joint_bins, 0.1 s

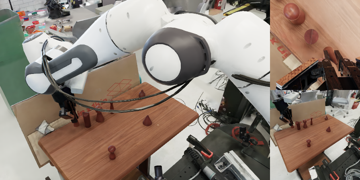R joints 15 55 5 -68 -12 112 -27, 685 196 78, -13 -17 -98, -78 63 0, 16. Camera 25 443 713, 61 -51 -60, -64 -77 0

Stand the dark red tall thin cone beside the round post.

128 130 128 129 128 129 128 1
